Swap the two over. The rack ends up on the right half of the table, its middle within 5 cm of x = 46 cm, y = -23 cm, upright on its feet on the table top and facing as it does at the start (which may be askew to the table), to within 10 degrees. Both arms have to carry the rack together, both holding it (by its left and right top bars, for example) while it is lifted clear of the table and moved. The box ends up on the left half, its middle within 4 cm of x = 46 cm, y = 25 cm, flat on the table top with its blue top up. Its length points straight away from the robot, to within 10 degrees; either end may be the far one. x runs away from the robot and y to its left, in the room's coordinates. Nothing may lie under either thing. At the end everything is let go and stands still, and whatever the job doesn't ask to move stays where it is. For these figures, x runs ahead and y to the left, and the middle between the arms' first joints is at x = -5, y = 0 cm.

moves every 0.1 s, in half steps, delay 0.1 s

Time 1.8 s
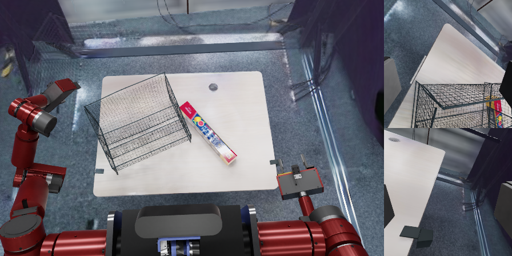C569 R595791325494533594595472516078e603763191 L381754379515579559579455541077e354749297

L526520457488528503500e433454479
L520526453486524503500e441456477
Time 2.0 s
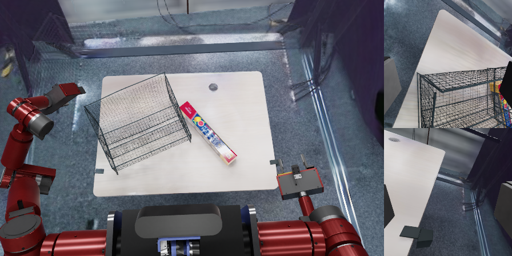C569 R595791325494533594595472516078e603763191 L385756375521582553584457533077e347744295

L512528451484520501500e449458478
L509526448482516499500e455460478
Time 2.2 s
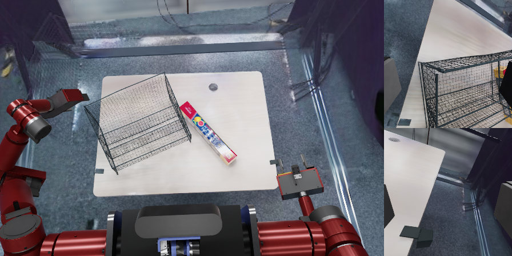C569 R595791325494533594595472516078e603763191 L388759370525585547587459527077e341740293

L504524450484512499500e463464480
L502520456486510499500e469470480
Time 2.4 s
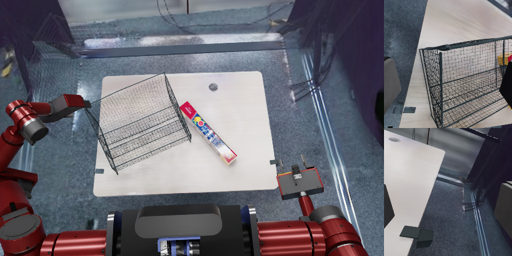C569 R595791325494533594595472516078e603763191 L389762364529587539588460525077e336736290

L500518464488506499500e477474485
L499512474490504500500e483482487
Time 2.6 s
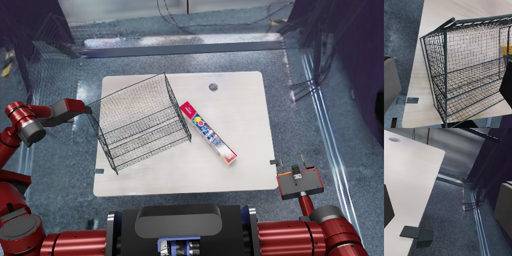C569 R595791325494533594595472516078e603763191 L390764360531589534589460523077e333733289

L497508484494502500500e490490494
L498502496e494496496
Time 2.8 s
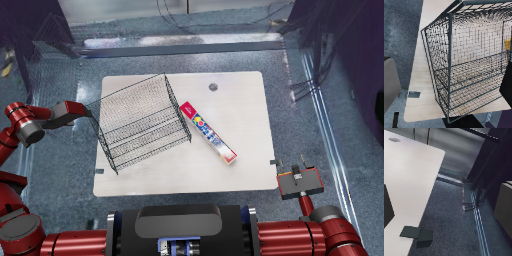C569 R595791325494533594595472516078e603763191 L390765357532590530589461524077e332731288

hold
hold
